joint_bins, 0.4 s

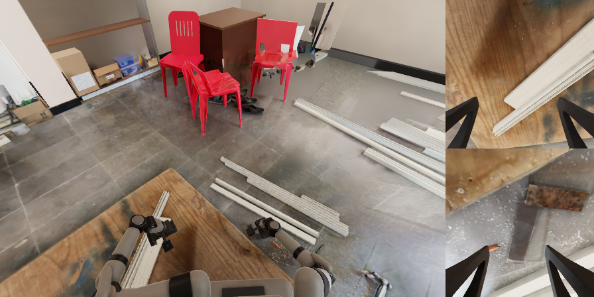R joints -18 32 -38 -90 -53 13 -76, 460 -147 68, -1 0 -100, 94 33 -1, 63. L joints -21 88 -20 -108 -26 -52 -65, 361 390 284, -1 0 -100, -53 85 0, 89. Camera -48 72 1340, 70 1 -71, -1 -100 -3

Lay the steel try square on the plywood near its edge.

130 112 133 147 122 139 133 163 128 128 128 128 128 128 128 253
